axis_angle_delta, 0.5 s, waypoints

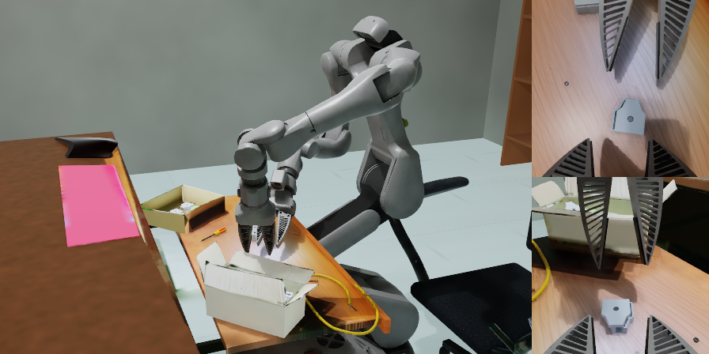R 425 219 51, 50 73 -46, 83 -56 0, 48. L 483 299 75, -15 -28 -95, -90 43 2, 50. Camera 962 1689 818, -32 -88 -34, -94 34 0

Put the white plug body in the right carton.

right position: 0.7 1.0 -0.4; rotation: 0.04 -0.11 0.99 0.4; gripper: 4.8
left position: -0.1 0.4 -0.1; rotation: -0.21 -0.04 -0.98 8.2; gripper: 5.0
